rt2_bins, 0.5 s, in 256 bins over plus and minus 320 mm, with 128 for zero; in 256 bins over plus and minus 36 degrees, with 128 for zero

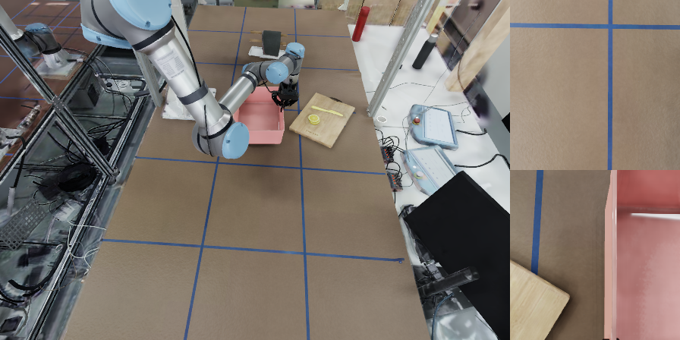R 497 -133 116, -8 -3 -100, -100 -4 8, 5. L 388 827 238, 2 -3 -100, 0 -100 3, 87. Camera 415 -1124 1006, -3 57 -82, 100 6 1

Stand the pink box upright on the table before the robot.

0 122 143 128 130 130 120 255 128 128 128 128 128 128 1
